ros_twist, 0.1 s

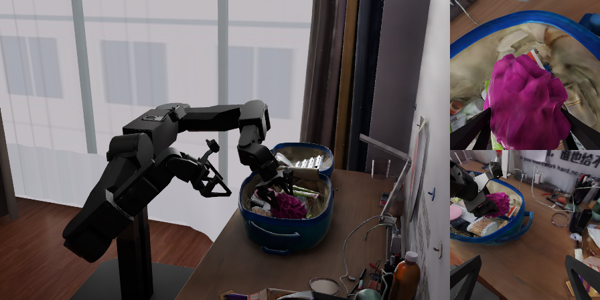R 472 -352 269, 74 40 -54, 48 -88 1, 99. L 624 -136 135, 52 -6 -85, -51 -82 -25, 72. Base. Camera 783 -1545 827, -23 91 -34, 97 25 0

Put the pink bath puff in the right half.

right_twist: {linear: {x: 0.000, y: 0.000, z: 0.000}, angular: {x: 0.00, y: 0.00, z: 0.00}}
right_gripper: {position: 0.099}
left_twist: {linear: {x: 0.002, y: 0.000, z: -0.014}, angular: {x: 0.00, y: 0.00, z: 0.00}}
left_gripper: {position: 0.031}
cmd_vel: {linear: {x: 0.000, y: 0.000}, angular: {z: 0.00}}
